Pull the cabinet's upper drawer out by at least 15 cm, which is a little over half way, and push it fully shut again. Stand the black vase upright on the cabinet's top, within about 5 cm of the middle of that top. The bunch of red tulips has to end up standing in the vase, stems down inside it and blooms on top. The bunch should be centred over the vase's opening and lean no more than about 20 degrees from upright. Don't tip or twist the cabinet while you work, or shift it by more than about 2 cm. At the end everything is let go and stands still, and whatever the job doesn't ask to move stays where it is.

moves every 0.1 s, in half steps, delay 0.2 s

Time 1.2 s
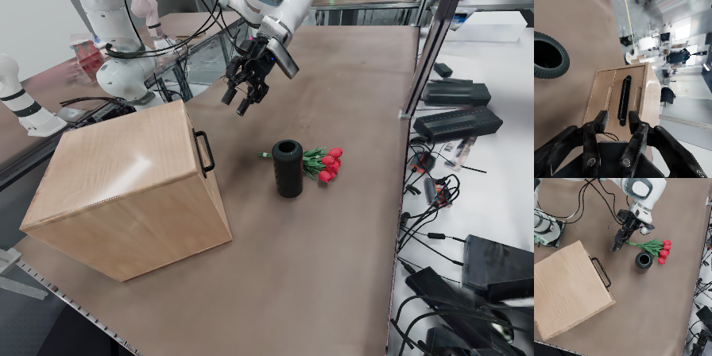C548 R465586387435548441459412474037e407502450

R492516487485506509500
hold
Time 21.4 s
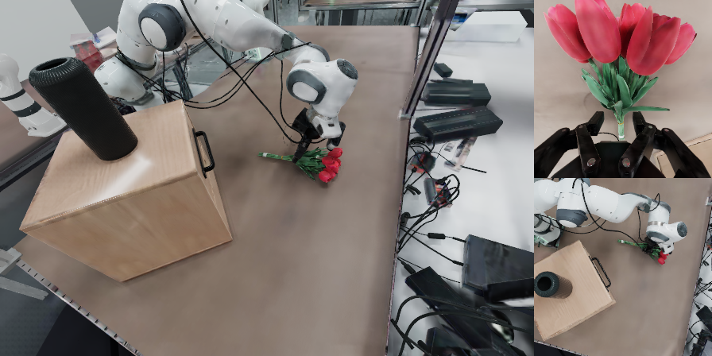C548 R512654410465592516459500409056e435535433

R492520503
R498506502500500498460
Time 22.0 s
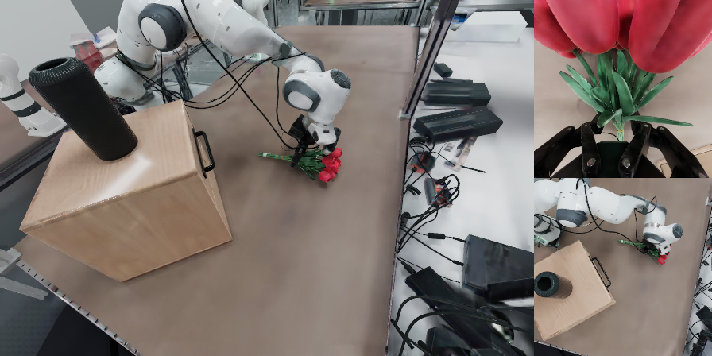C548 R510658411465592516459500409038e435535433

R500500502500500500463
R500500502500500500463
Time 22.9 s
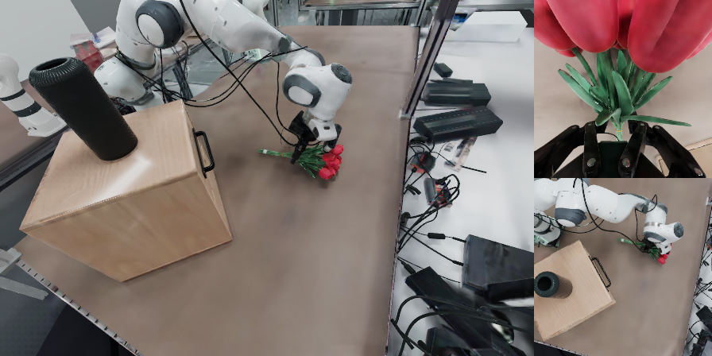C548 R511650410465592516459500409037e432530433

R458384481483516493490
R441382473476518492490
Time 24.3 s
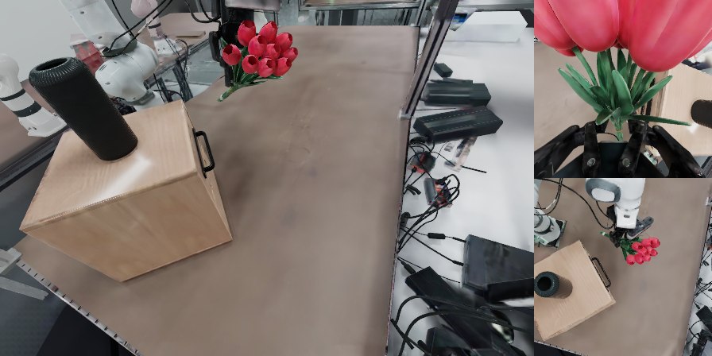C548 R473561389485594468416471454037e371490455

R438380472474522490490
R438384468474522490490
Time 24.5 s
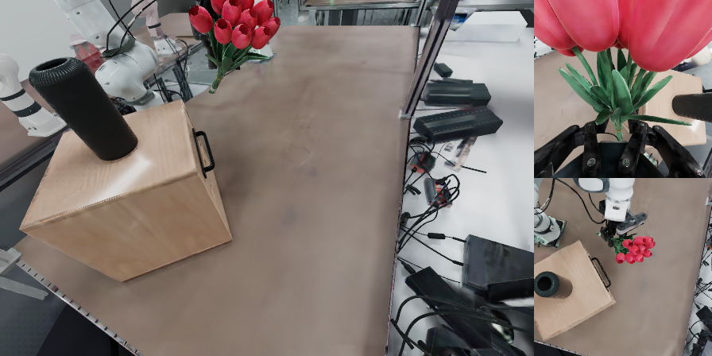C548 R465545386486589458411470466037e363490459

R437384466472522490490
R431388465472522490490
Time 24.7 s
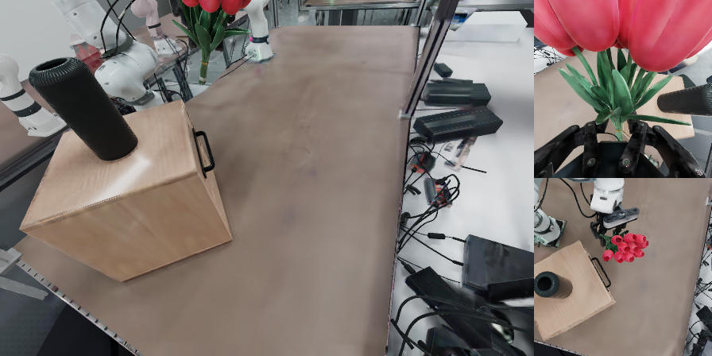C548 R460535383486587452408471474037e359490460

R427388466472522489490
R423394462474522488490
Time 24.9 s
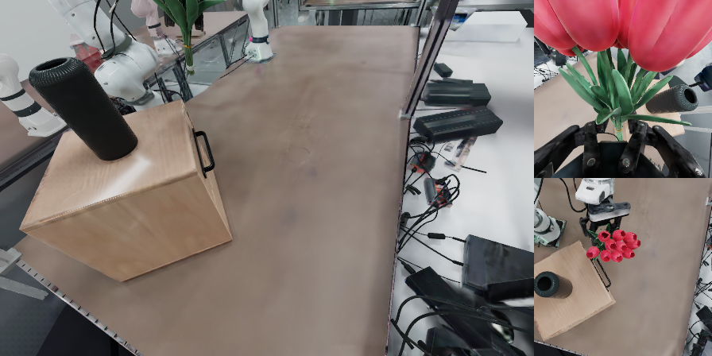C548 R451520378485580442404473488037e354491463

R420398461472524490490
R413406456472524490490
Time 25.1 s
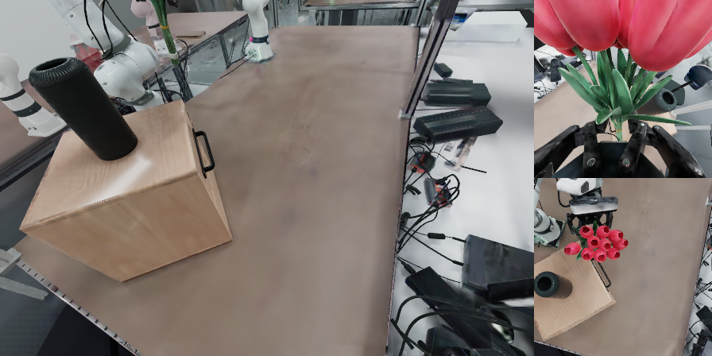C548 R442508374483575436403477499037e351492466

R411410454472522490490
R398422450474522488490
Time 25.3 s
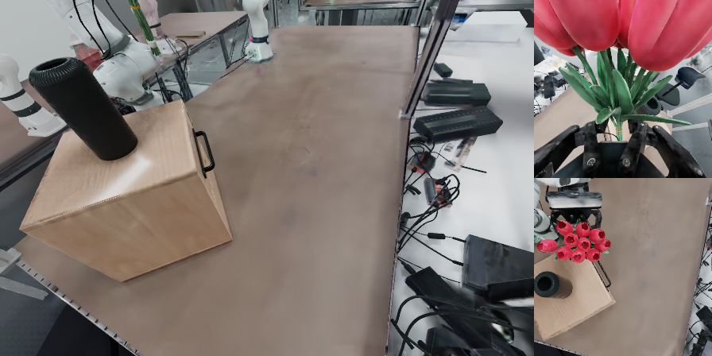C548 R436500370480570431402479508037e349493468

R395430445472522489490
R393440443472522490490
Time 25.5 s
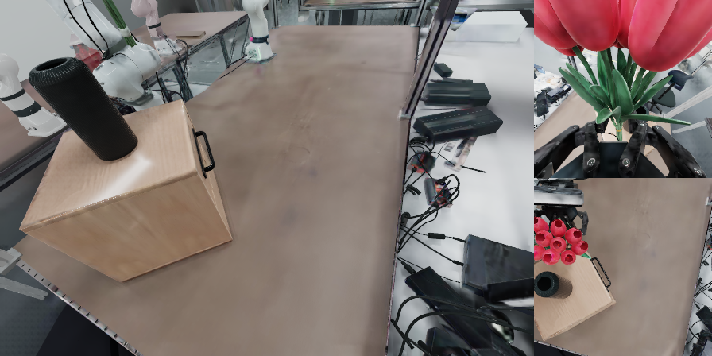C548 R425491365477564427403485518037e345494470

R393442445472520490490
R411470452478516491490
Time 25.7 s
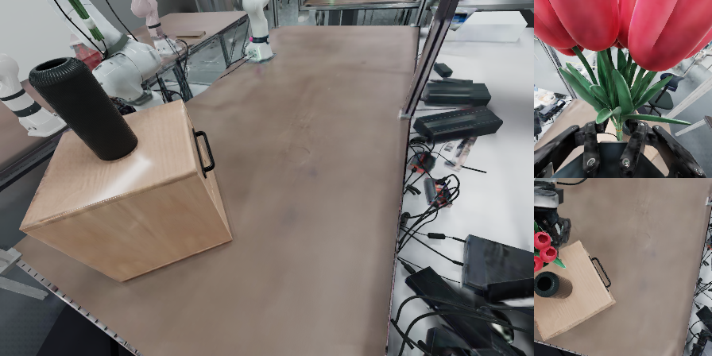C548 R410483358471555422405493530037e341496474

R426496460483514493490
R466522479489508496490
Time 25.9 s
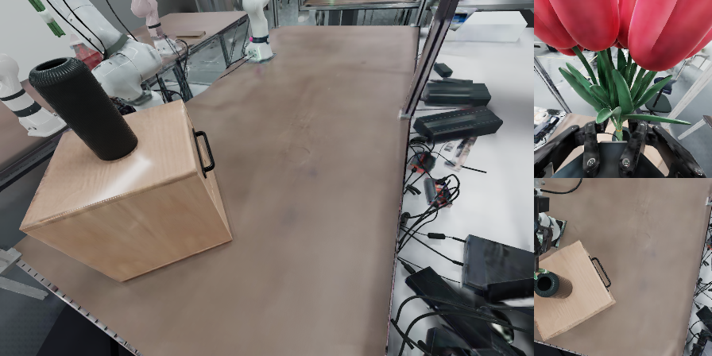C548 R401480353468550420407498536037e339497476

R493528495
R503518504
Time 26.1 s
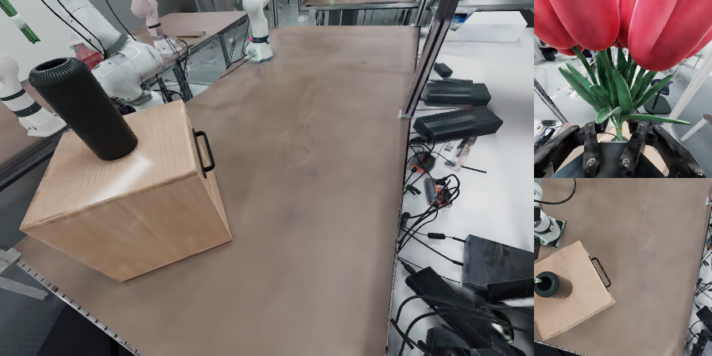C548 R398482351467548419407500538037e337498478

R498504500
hold
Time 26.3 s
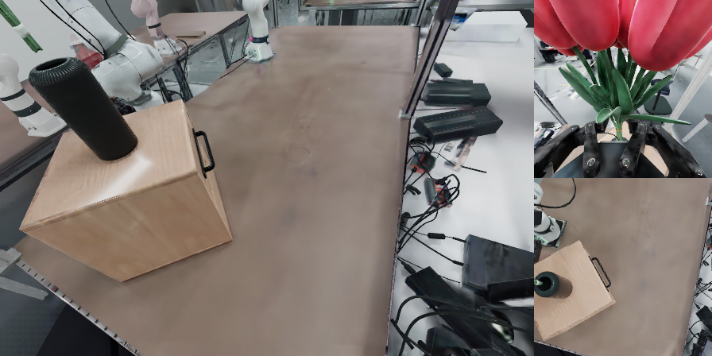C548 R398484351467548419407500538037e336498478

hold
hold
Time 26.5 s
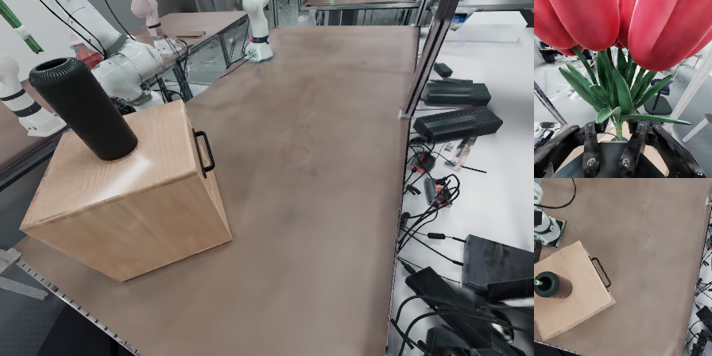C548 R398484351467548419407500538037e336499478

R502506500
R506512499
R508528501
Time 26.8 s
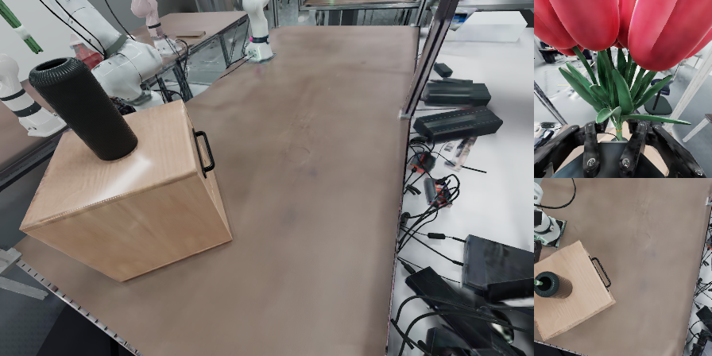C548 R399484351467548419407500538037e336499478

R506538501
R502556502
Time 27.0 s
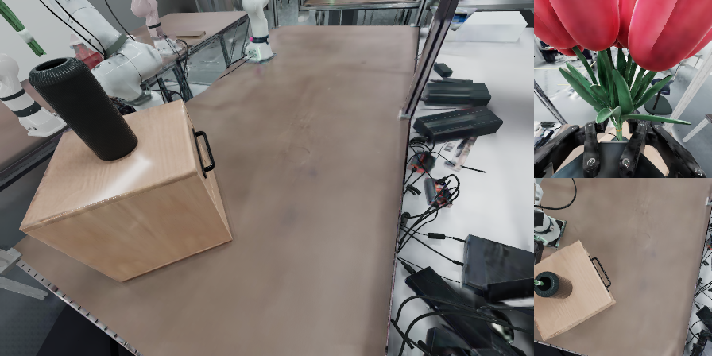C548 R399488351467548419407500538037e336499479

R498564502
R498582500
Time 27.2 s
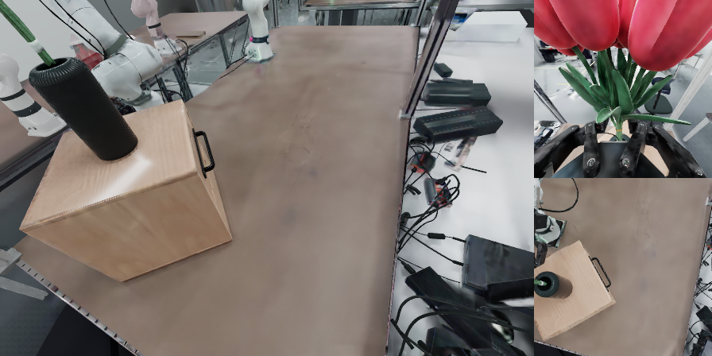C548 R400492351467548419407500538037e335500479

R498592500
R500598500
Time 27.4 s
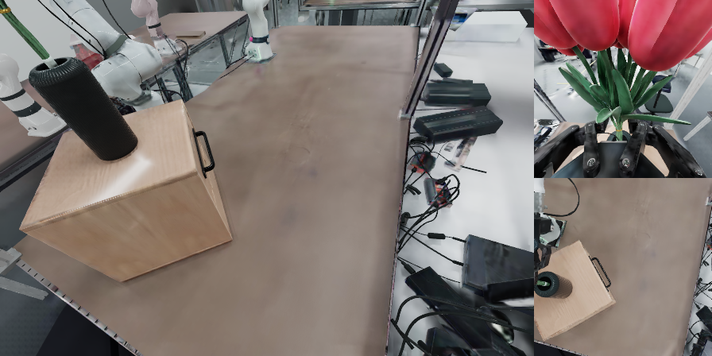C548 R400503351467548419407500538037e332501481

R498594500
R498576500
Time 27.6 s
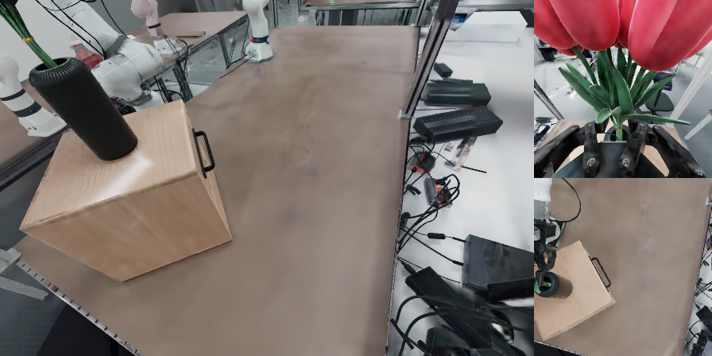C548 R400513351467548419407500538037e330502482

R498560498
R498536500
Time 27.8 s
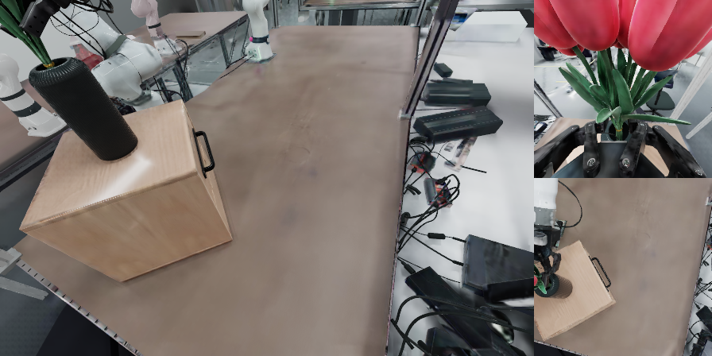C548 R400521351467548419407500538037e329503483

R498524500
R498508500
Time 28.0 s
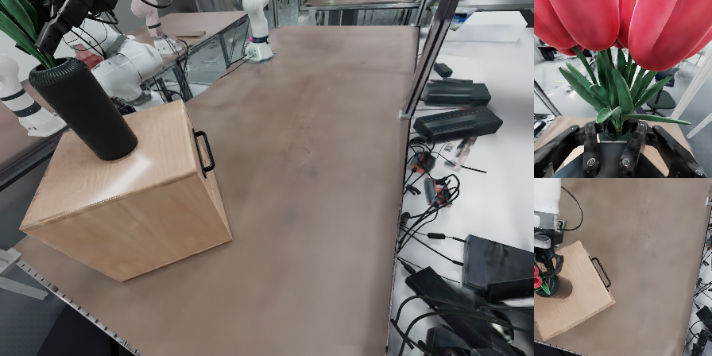C548 R400525351467548419407500538037e329504483

hold
hold
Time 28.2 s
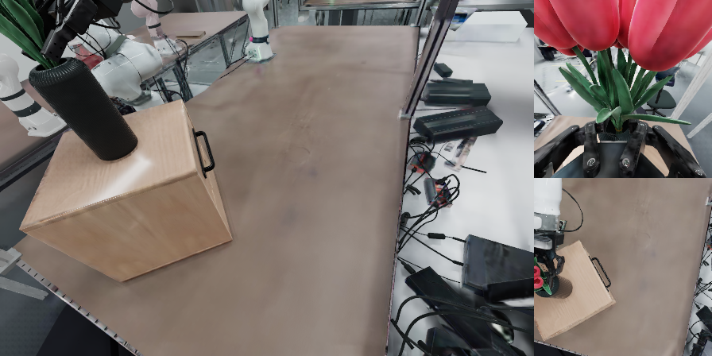C548 R400526352467548419407500538037e329504483

hold
hold
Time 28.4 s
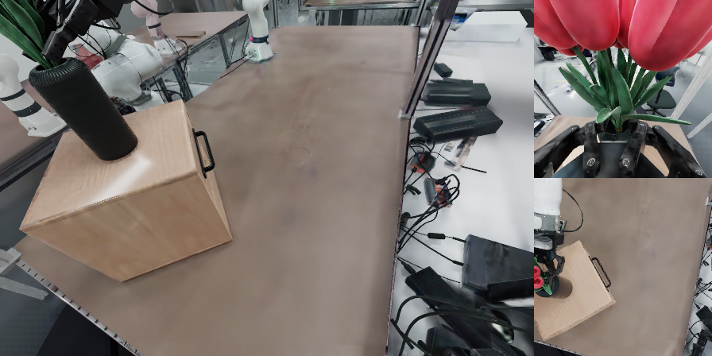C548 R399526351467548419407500538037e329504484

hold
R500500500500500500514
hold
R500500500500500500507
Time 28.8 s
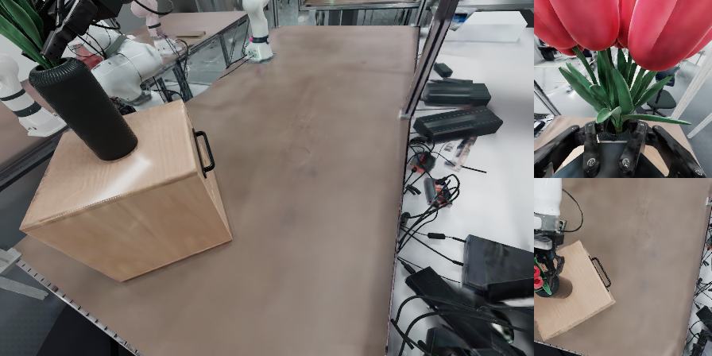C548 R399526351467548419407500538037e329504484

hold
R500500500500500500504
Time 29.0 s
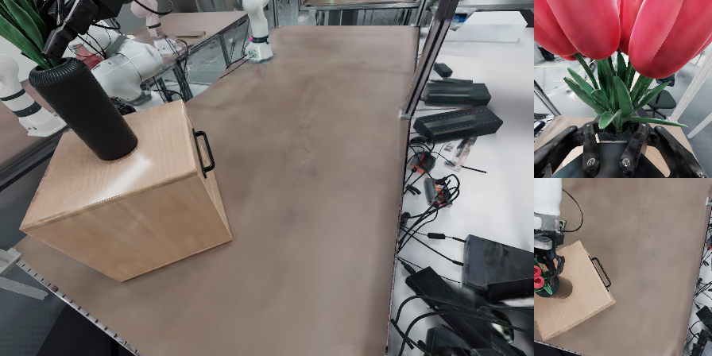C548 R400525351467548419407500538048e329504484

R500500500500500500505
R500500500500500500511
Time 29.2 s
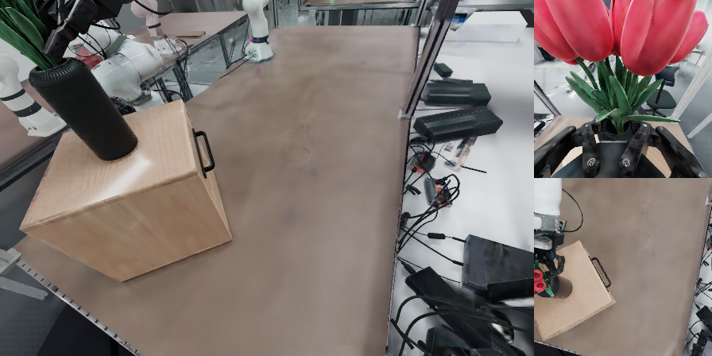C548 R400525351467548419407500538046e329504484

R500500500500500500505
R500502500500500500513
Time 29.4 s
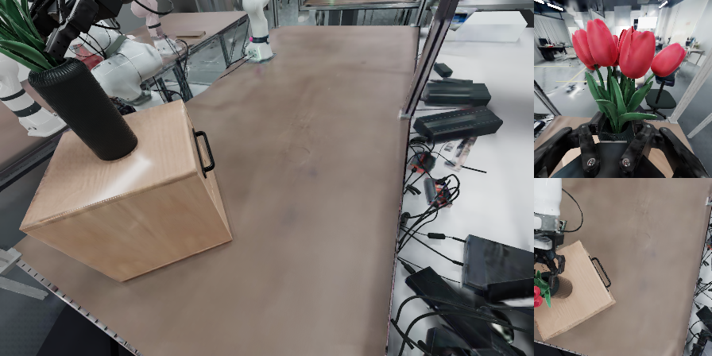C548 R399525351467548419407500538052e329504484

R500500500500500500510
R500502500500500500507
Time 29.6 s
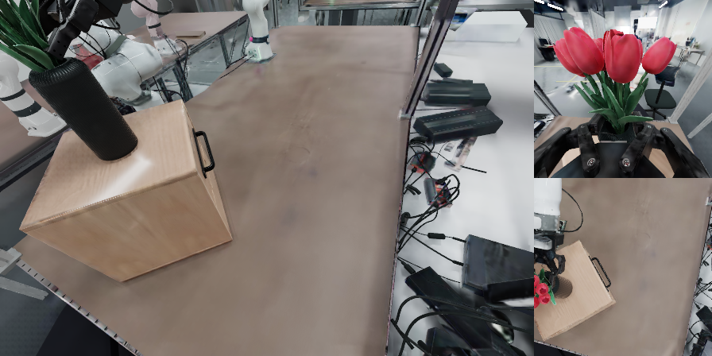C548 R399525351467548419407500538059e329504484

hold
R504500510
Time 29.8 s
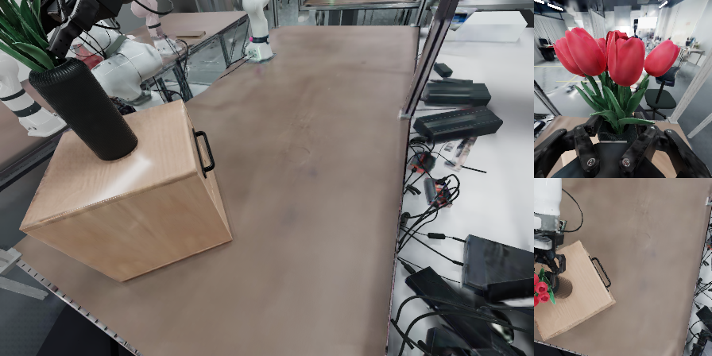C548 R400525351467548419407500538064e329504484

R507500519
R512500535
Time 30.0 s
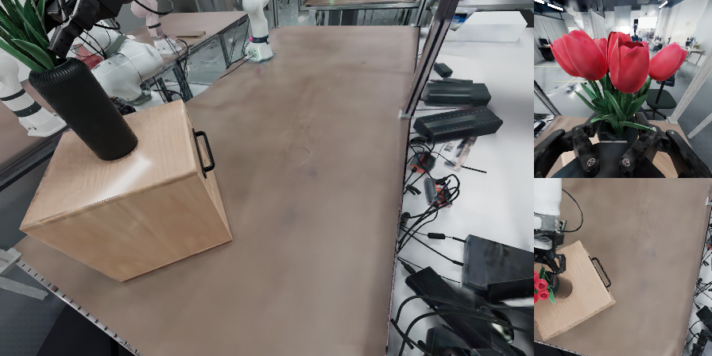C548 R400525352467548418407500537064e329504484

R515500544
R519496554
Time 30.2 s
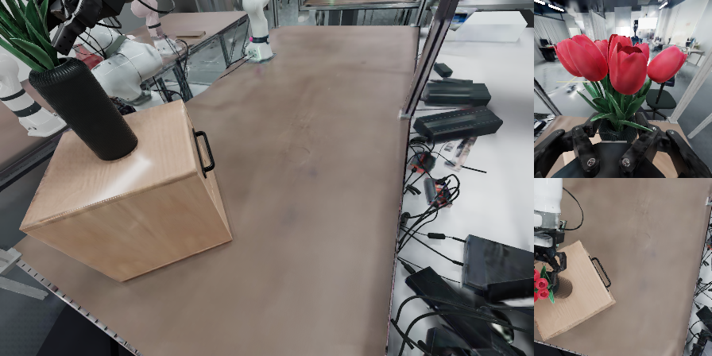C548 R401525356467547418407500537064e328505485

R522492559
R526484571
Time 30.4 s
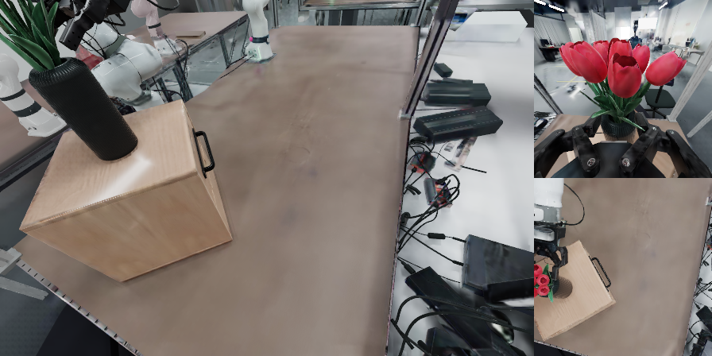C548 R404524361467547418407501537064e327506486

R529478578
R523480567
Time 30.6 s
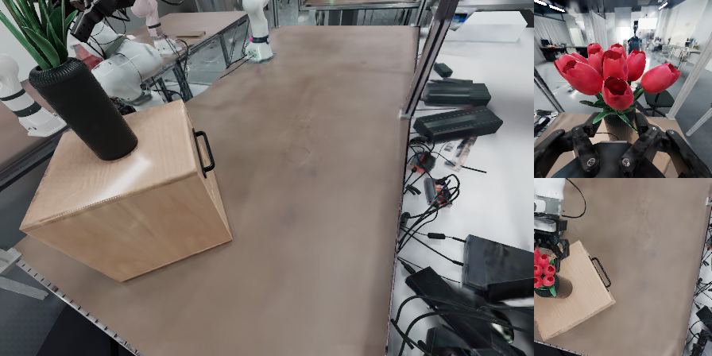C548 R407522369467547418407501537064e327506487

R516486550
R508496521
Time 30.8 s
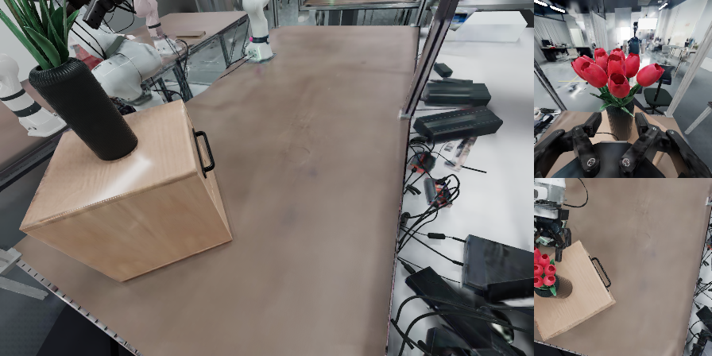C548 R409520374467547418407501537064e327507488

R504500510
hold
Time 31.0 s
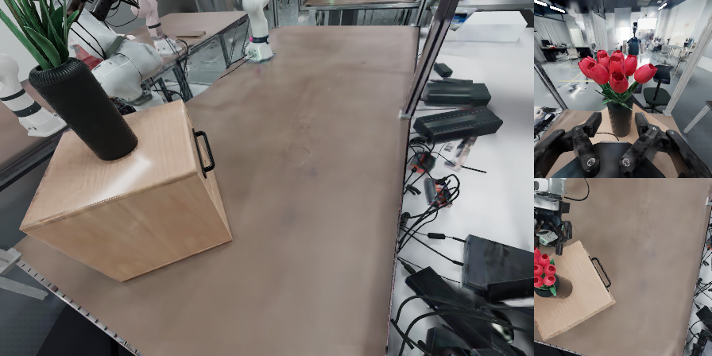C548 R410519377467547418407501537064e327507488

hold
hold
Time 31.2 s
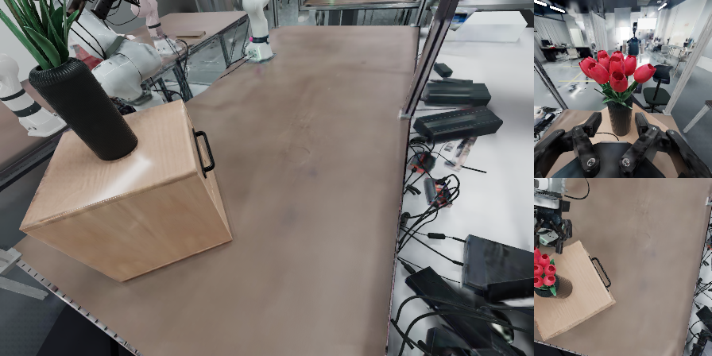C548 R410519377467547418407501538064e327507488

hold
hold
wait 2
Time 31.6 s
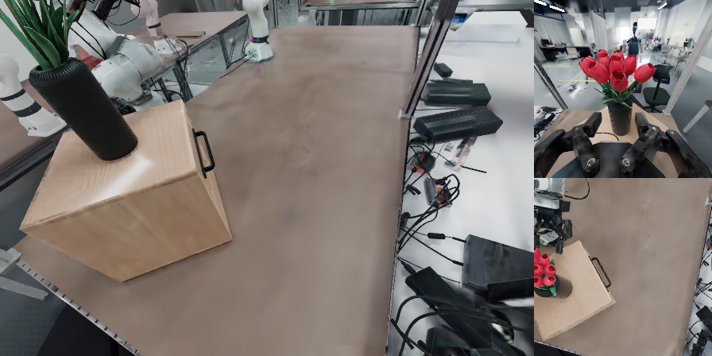C548 R410519377467548418407500538064e327507488

hold
hold
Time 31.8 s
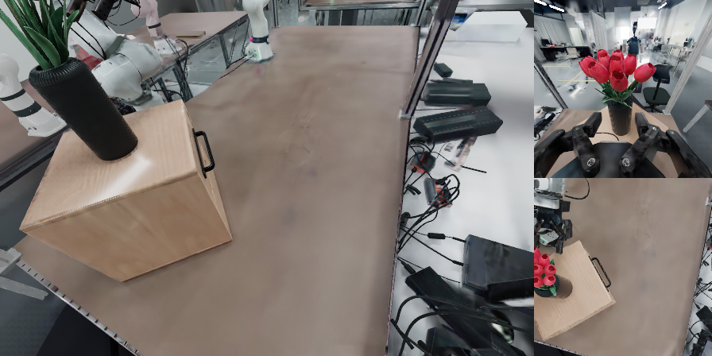C548 R410519378467548419407501538064e327507488

R510500523
R518500546
R522498561
R519500556
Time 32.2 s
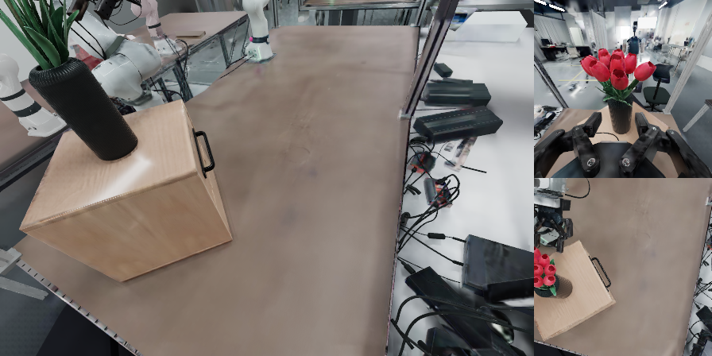C548 R412519382468548418407501537064e327507488

R511500531
R503500508
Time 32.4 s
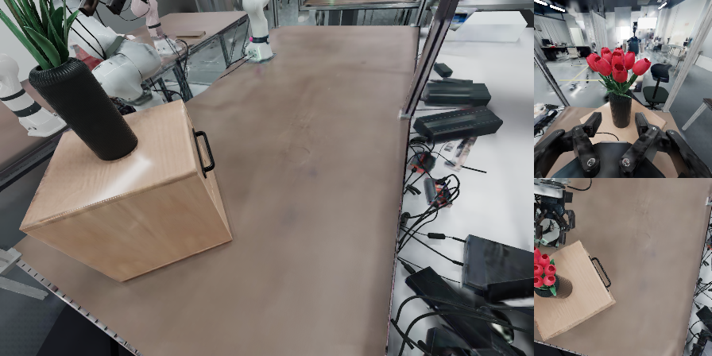C548 R414519388467548418407501537064e327507488

R499500496
hold
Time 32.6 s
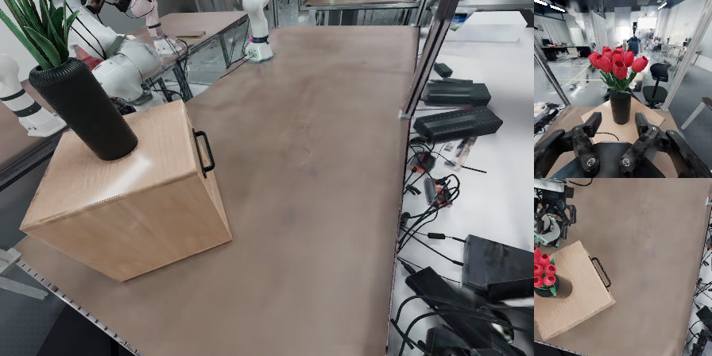C548 R414519389467548419407500538064e327507489

hold
hold
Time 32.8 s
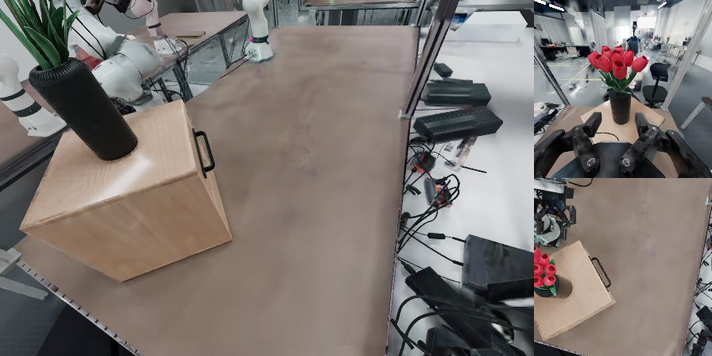C548 R414519389467548419407500538064e327507488

hold
hold
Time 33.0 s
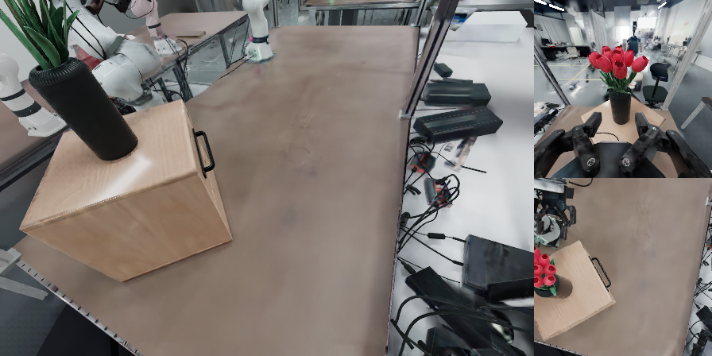C548 R414519389467548419407500538064e327507488

hold
hold
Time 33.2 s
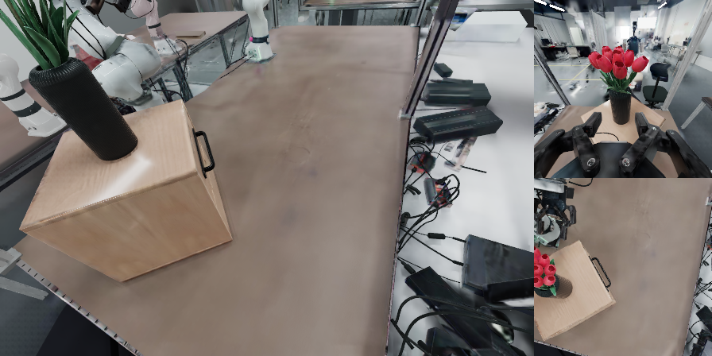C548 R414519389467548419407501538064e327507488

hold
hold
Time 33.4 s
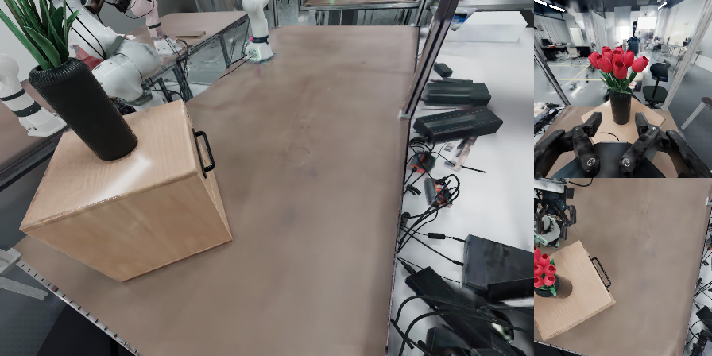C548 R414519389467548419407501538064e328507489

hold
hold
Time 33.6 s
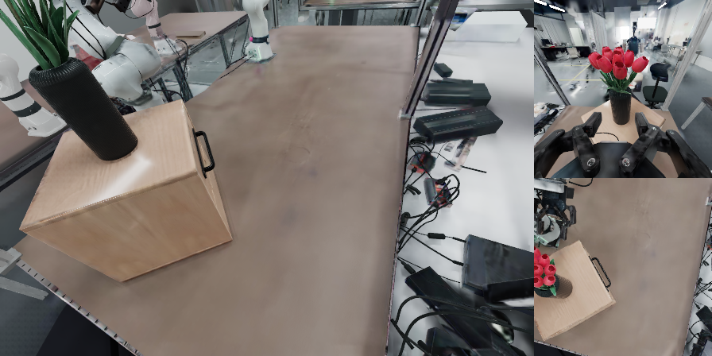C548 R414519389467548419407501538064e328507489

hold
hold
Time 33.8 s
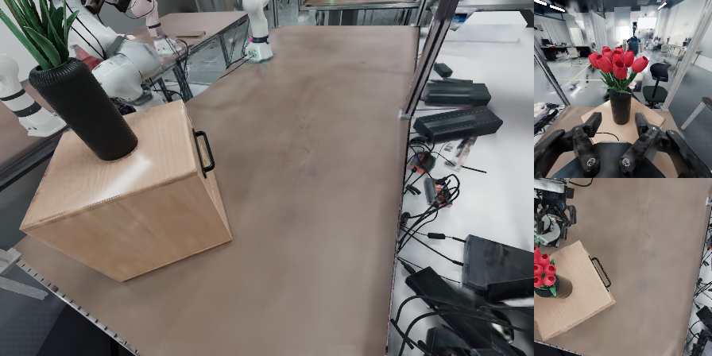C548 R414519389467548419407500538064e328507489

done
